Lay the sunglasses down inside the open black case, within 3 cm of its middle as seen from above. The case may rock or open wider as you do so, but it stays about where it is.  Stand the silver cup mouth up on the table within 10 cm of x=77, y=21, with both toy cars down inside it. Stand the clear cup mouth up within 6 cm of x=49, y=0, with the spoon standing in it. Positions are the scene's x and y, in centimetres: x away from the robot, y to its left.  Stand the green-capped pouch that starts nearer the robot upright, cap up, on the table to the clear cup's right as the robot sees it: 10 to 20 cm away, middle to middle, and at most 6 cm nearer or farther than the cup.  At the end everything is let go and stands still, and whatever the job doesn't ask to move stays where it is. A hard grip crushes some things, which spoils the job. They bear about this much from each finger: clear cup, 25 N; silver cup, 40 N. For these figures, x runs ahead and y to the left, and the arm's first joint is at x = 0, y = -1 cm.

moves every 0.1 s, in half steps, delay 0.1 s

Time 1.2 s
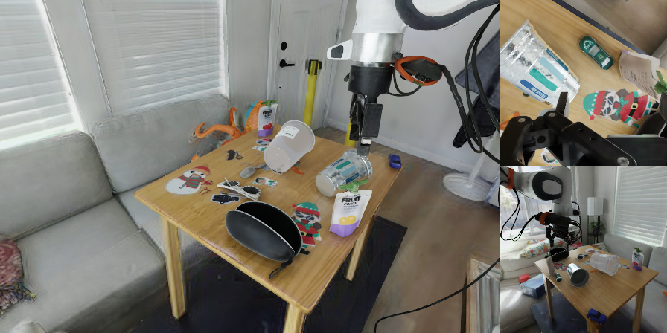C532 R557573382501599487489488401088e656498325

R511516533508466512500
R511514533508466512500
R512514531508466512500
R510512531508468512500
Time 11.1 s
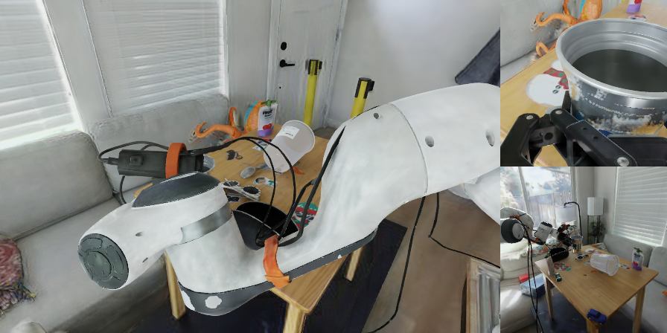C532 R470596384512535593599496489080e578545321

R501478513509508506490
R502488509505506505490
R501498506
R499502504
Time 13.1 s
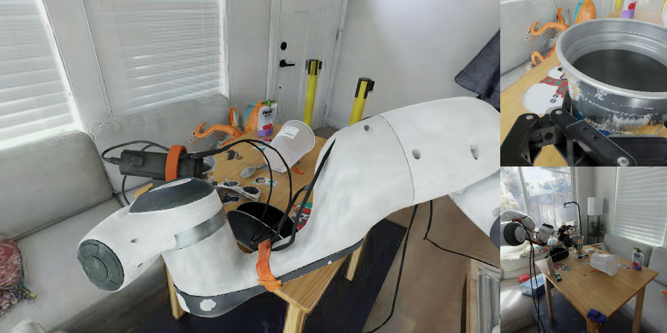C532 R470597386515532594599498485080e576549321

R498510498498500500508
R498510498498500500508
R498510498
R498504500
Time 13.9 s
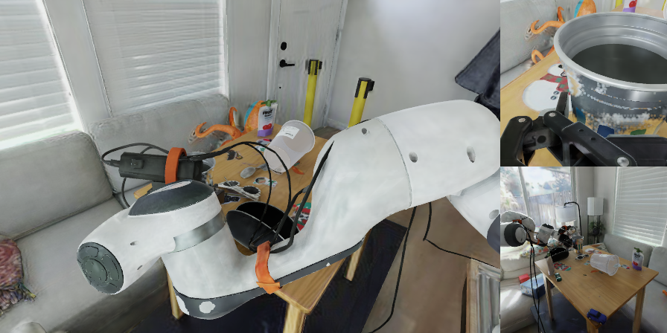C532 R470598386515532594599498485088e576549321

hold
hold
hold
R496490473
R491480445
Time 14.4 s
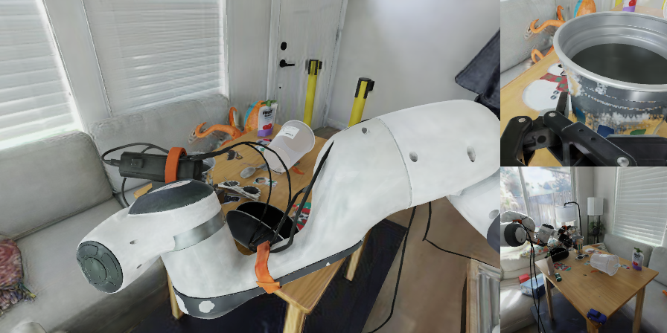C532 R470598385515533593599498485088e576550320

R487468414
R486460393
R489430408
R492404431
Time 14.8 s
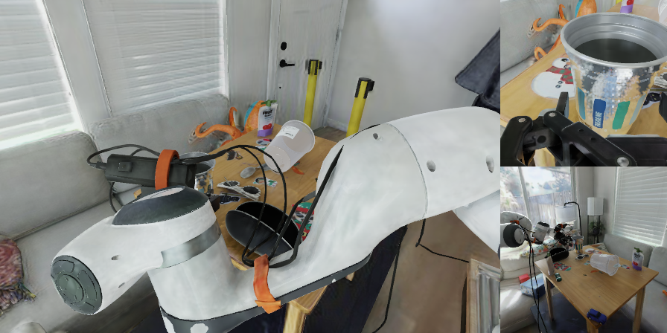C532 R468593372514533593599499485088e576551317

R502380472500500498460
R510368502500500498460
R532386531500500498460
R551406547501500496460
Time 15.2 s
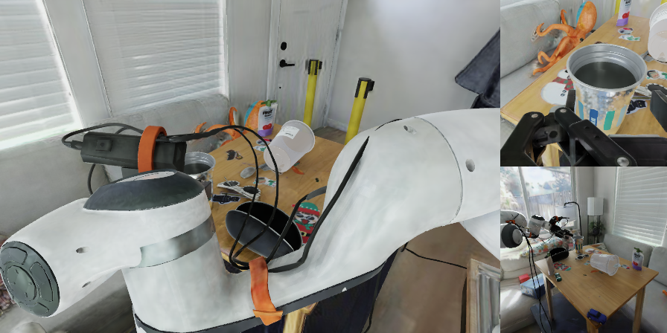C532 R467577369514534593599500485064e577549315

R585440573495502497469
R611464593487504495480
R628486602465506501490
R638498602447510509500
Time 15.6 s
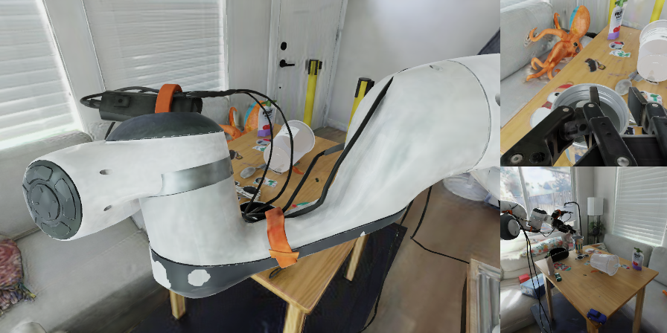C532 R476569380518539590598498481033e584536320

R643500597436514515500
R643500589431514518500
R639502580430514520500
R635506577430512522500
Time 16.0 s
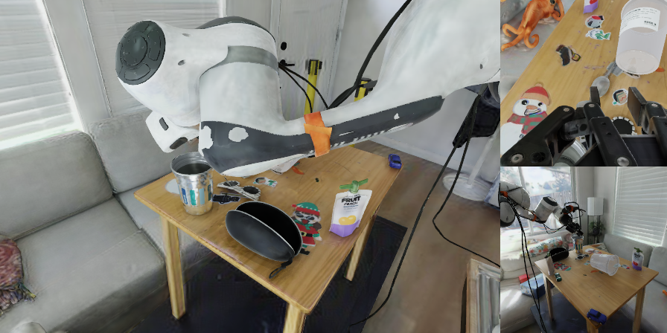C532 R494569397522569569596499471034e597520331

R632510574430512524500
R630510574431514526500
R627510576433514529500
R623510575435514529500
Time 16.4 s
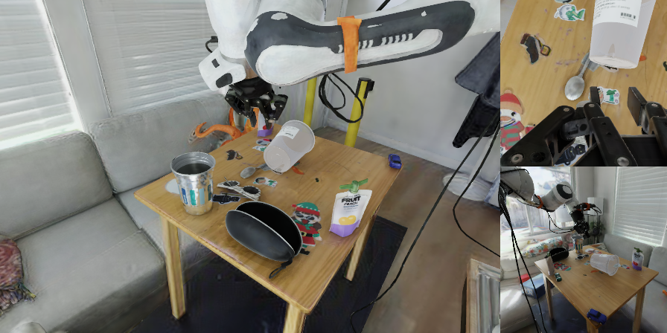C532 R510569410516592537592499462034e610511341

R621510576436514532500
R619510578436516534500
R614508579437516536500
R614508579439516538500
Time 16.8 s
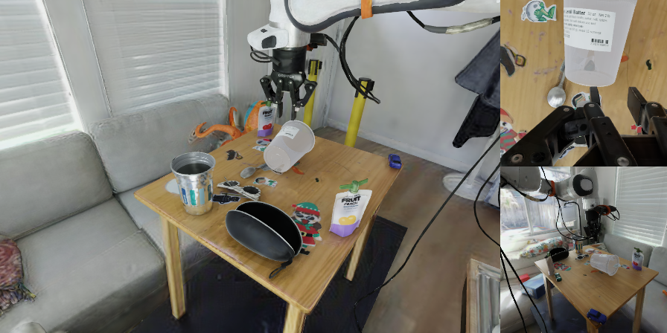C532 R526569425501600503588501453034e620508349

R615506575439516538500
R614504573439516538500
R605510573438516540500
R594514577440516543500
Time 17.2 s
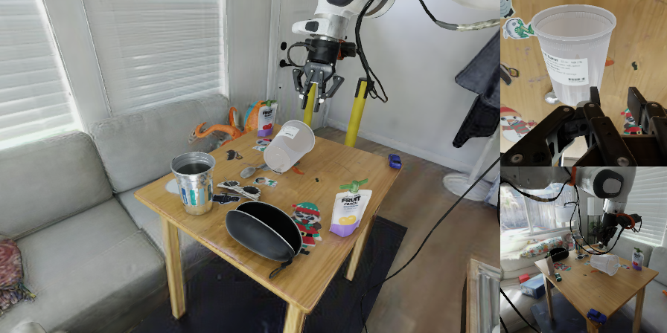C532 R544569437478594472582502443034e626510358

R574536568442516543500
R557554559444516543500
R533572538451512539500
R518580520458510534500
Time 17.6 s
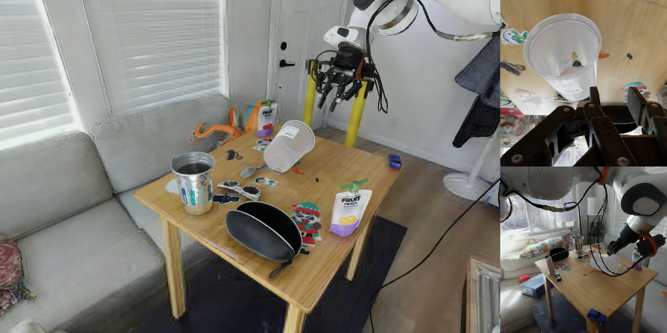C532 R554575446454574451575503434034e629515369

R505566505468506526500
R501552494477504520500
R500528488485502511500
R505510485492500507500
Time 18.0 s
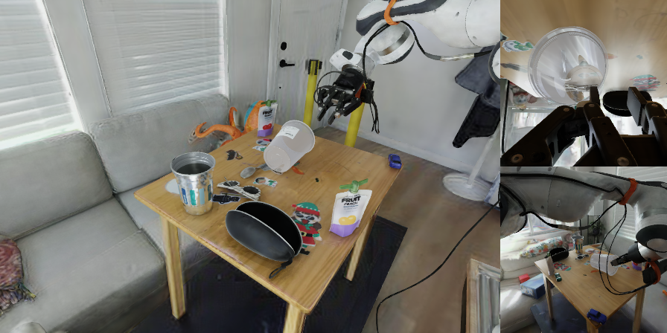C532 R554584449444561444572502431034e630520377

R508498483
R510496484
R512496484
R511498486
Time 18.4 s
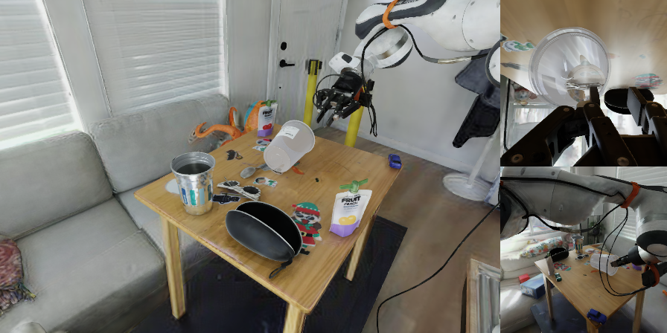C532 R554584449444560443572502431034e630521378

R511498486
R509498488
R506498491
R504496493
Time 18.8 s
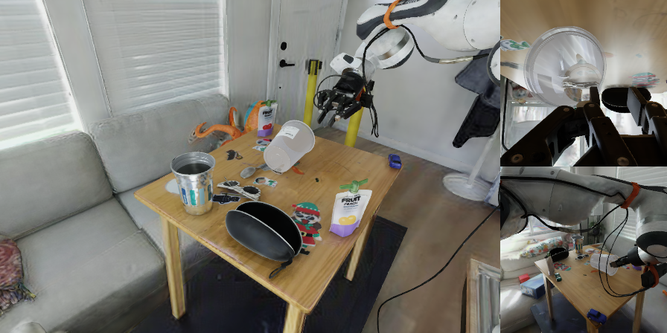C532 R555584448444560442573502431034e630520377

R501498496
hold
hold
R497504504
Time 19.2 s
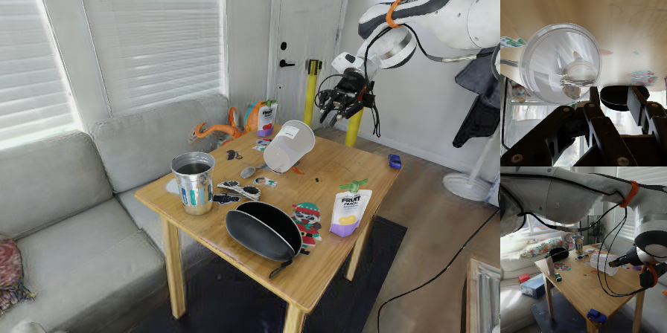C532 R555584447444559442573502431034e630519376

R497504505
R497502505
R497502505
R497502505
R497502505
R481522492
R464540478
R450554465
R444562454
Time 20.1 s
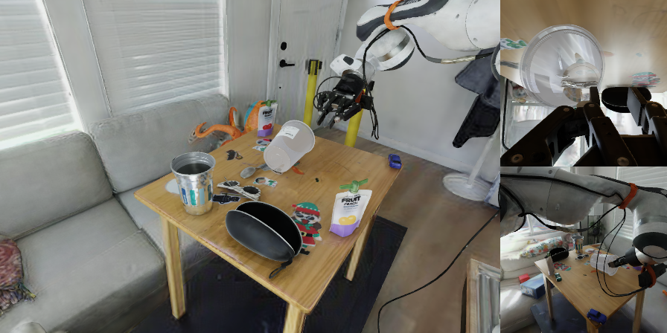C532 R552587445444559443572502431034e629519376

R451556453
R458548455
R473534464
R482522470
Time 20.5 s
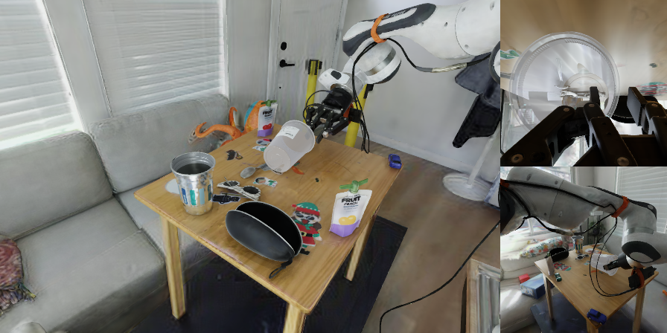C532 R544596439444559442573501432034e626519374

R490512478
R492506480
R497502485
R498500489
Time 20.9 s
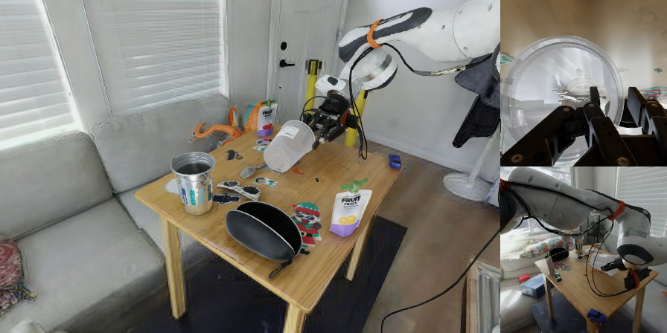C532 R542598436444559442573501431034e626519373

R500498492
R499498494
R499498494
R499498494
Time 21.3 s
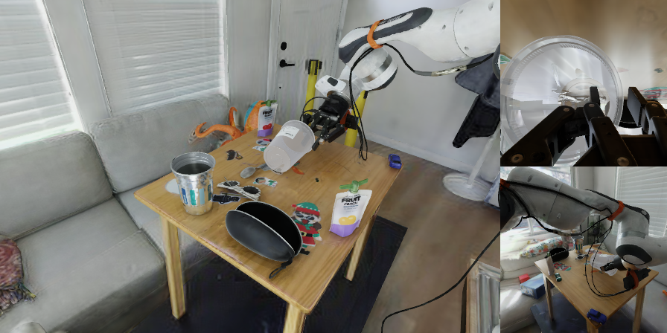C532 R542598436444559442573501431034e626518373

R499498496502500500475
R499498496502500500475
R500498498500498500478
R500500498500498500488
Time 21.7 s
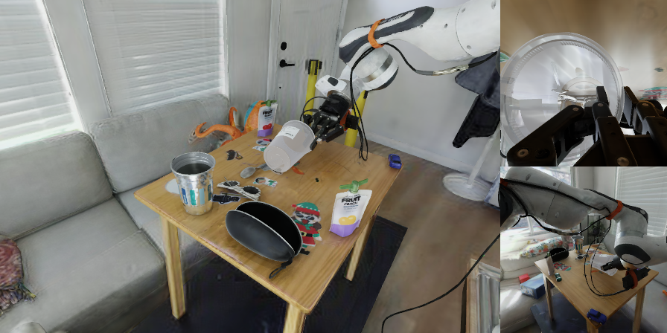C532 R542598435444560443573502431011e626518372

hold
hold
R499492496509500494500
R496484491519500488500
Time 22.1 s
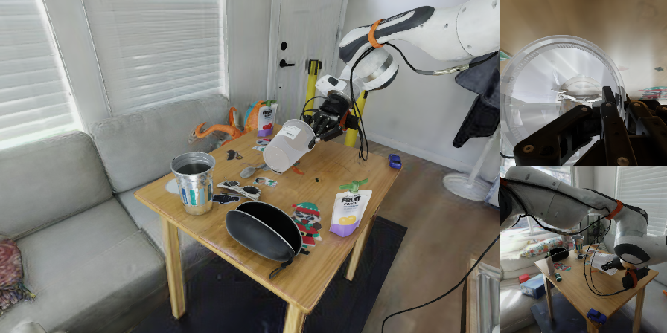C532 R542598435444560443573503431008e626516370

R490470481534500476500
R486458469543500468500
R484448458551502464500
R484446452553502462500
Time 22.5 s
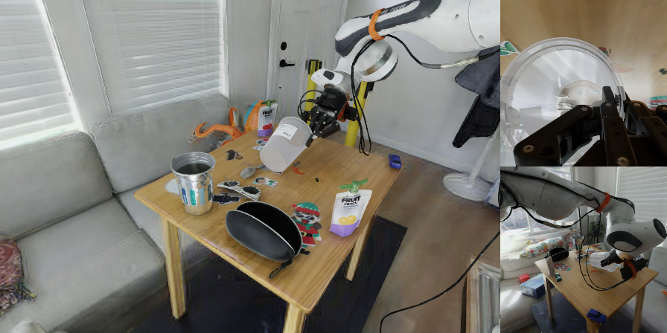C532 R538594433452576455574508434008e627512362

R486454448555504462500
R488462450555506462500
R487472452556508465500
R485480454558510465500
